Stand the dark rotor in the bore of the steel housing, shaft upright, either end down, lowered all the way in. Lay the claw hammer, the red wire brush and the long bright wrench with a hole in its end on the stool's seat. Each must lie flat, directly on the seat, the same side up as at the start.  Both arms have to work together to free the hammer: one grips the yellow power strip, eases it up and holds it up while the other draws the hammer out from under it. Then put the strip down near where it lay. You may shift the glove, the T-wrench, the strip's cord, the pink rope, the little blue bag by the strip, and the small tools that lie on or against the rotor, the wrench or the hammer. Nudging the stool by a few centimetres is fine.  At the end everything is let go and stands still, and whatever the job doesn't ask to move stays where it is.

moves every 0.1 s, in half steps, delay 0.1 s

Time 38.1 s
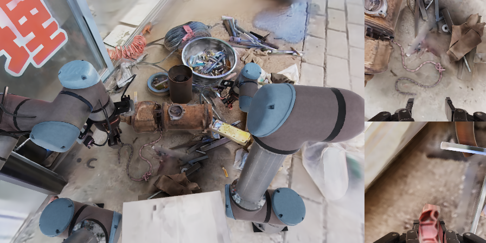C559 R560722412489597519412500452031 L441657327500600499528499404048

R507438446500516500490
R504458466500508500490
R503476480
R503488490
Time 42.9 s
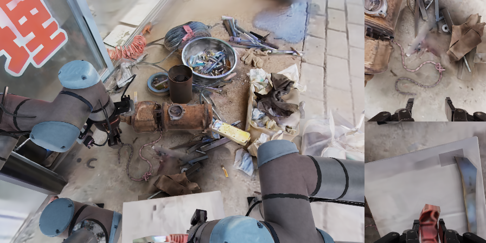C559 R502657249478597503488500401031 L441657327500600499528499404048

R498588466
R499574482
R500560492
R500540496
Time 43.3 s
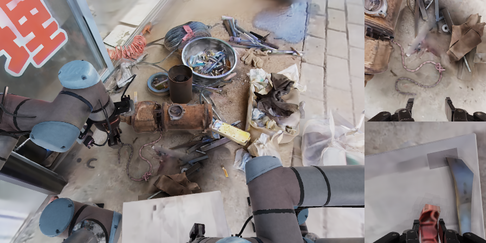C559 R502667243478597502491500400031 L441657327500600499528499404048

R500526498
R500514498
R500508500
R500504500
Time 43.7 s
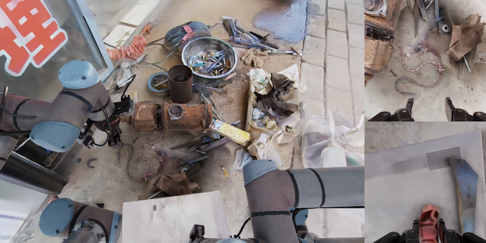C559 R502670243477597502491500400031 L441657327500600499528499404048

hold
hold
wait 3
R500500500500500500519
R500498500500500500519
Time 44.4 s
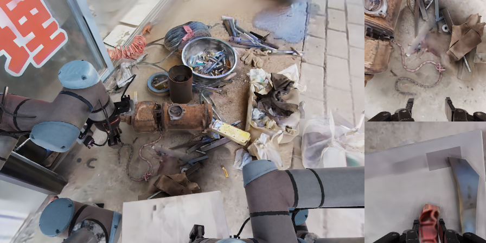C559 R502671243478597502491500400031 L441657327500600499528499404048

R500498500500500500519
R500498500500500500519
R500498500500500500513
hold
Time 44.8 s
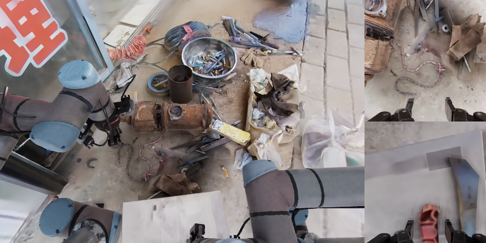C559 R502671243478597502491500400050 L441657327500600499528499404048

R500472500
R500448500
R502412526498502498500
R505384554498506498500
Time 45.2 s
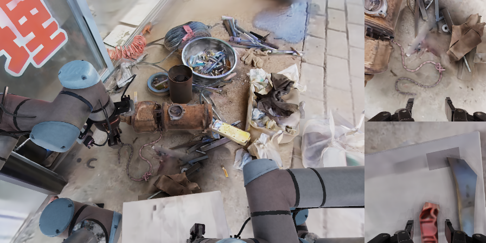C559 R502668243478597502491500400050 L441657327500600499528499404048

R510398605498510494511
R513420649496516492511
R519450681497520490519
R520470702497522490518
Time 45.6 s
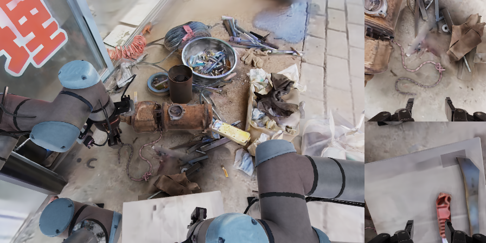C559 R503656257481598502486500401060 L441657327500600499528499404048

R526482712497524490515
R529488716497524490514
R539496717497524490513
R547500715497524490512
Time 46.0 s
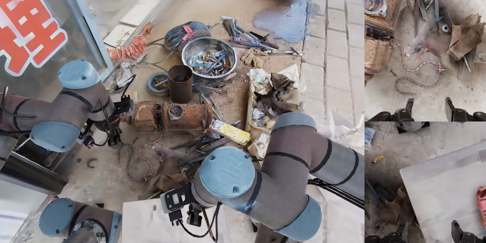C559 R505653279485599503478499403072 L441657327500600499528499404048

R564508710496524492510
R576512707496522492510
R592520700498522494506
R605526692498522496506
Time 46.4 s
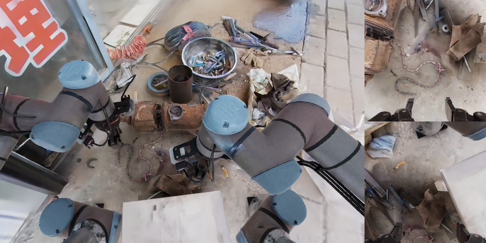C559 R512654305489599503468499405083 L441657327500600499528499404048

R621532683498520498500
R634540674500520498500
R642544667500518500500
R649548659500518500500
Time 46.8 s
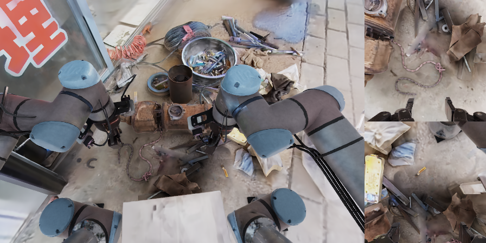C559 R525657327491600503460499408087 L441657327500600499528499404048

R651556655500516500500
R651564651500516500500
R640590640500514498500
R631614630498512496500
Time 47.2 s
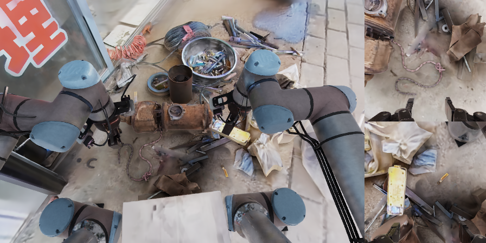C559 R543663347491600504453500411087 L441657327500600499528499404048

R608640609498508494500
R589658591496506494500
R564648568496502494500
R545632549496502494500
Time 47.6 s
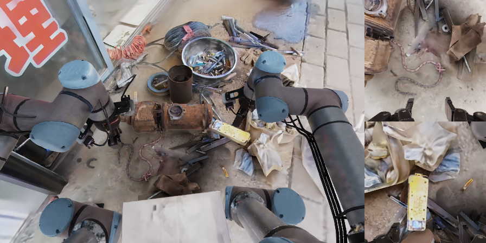C559 R556679361493600504450500413087 L441657327500600499528499404048

R528592530
R517560517
R510534509
R506518504
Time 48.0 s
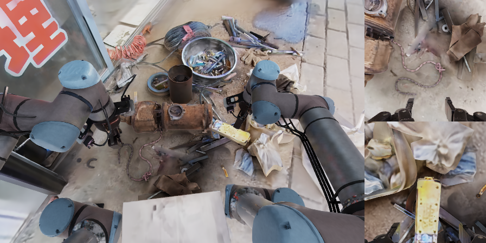C559 R560691366495600503449500414087 L441657327500600499528499404048

R502510500
R502506500
hold
hold
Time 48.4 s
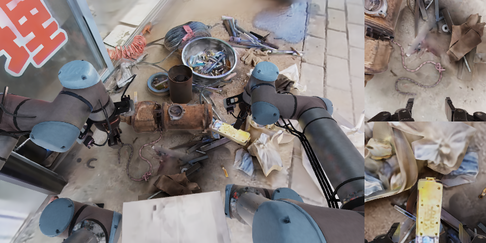C559 R561693366496600503449500414087 L441657327500600499528499404048

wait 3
R498520500 L522508501504500496500
R496542502500504500500 L544518503506500494500
R496574502500506500492 L584534505513500489500
R494600504500508500492 L618548507515498485500
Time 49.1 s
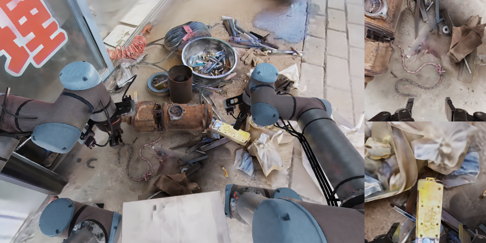C559 R561695366496600503449500414087 L443658327501600501528500404048

R494614504500508500491 L648560509519498481500
R492620502500506500490 L668568510521496479500
R494612502 L682574511523496477500
R494602502 L688578511523496477500
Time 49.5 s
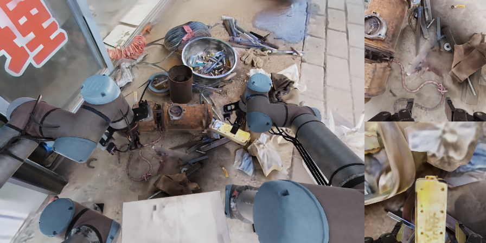C559 R560708367496600503446500416078 L459665329508599508529506404048

R494584502 L689582515523496477500
R496568500 L689584519523496477500
R496546500 L687586527523496479500
R498528500 L684588533523496479500
